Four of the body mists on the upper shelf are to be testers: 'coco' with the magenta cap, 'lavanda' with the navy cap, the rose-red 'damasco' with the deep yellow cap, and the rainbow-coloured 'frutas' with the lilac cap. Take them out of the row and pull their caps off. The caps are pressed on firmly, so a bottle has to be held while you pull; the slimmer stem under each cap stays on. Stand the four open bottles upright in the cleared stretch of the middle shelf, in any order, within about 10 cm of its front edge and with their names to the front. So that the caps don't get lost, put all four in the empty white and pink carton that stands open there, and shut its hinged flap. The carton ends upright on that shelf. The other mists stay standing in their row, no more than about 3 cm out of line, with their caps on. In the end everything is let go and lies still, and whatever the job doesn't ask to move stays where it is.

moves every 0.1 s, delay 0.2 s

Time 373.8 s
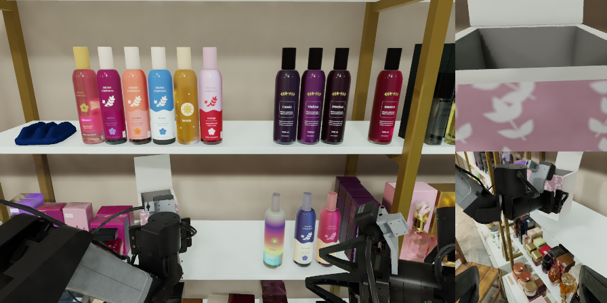C518 R536580344414518548549502587074 L462602411472505596596500528083

L500502500
hold
hold
hold
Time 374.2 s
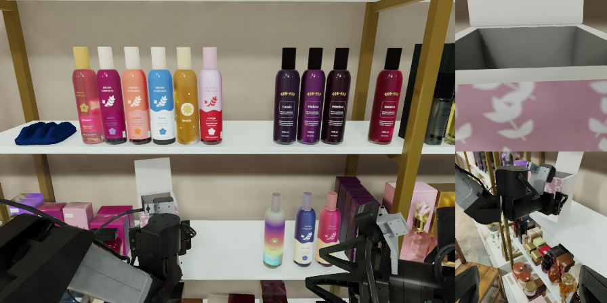C518 R536580344414518548549502587074 L462604412472507596596500528083

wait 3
L500505500
L500509500
L500513500
L500513499
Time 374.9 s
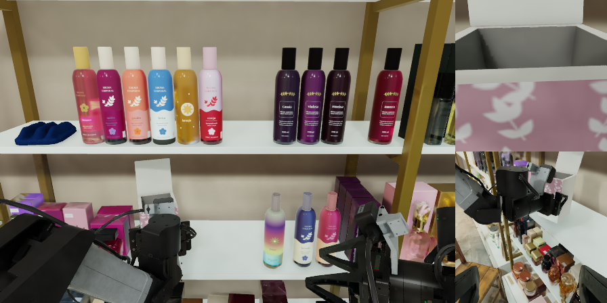C518 R536580344414518548549502587074 L462605412472508596596501528083

L499510498
L499512497
L499509496
L498506496
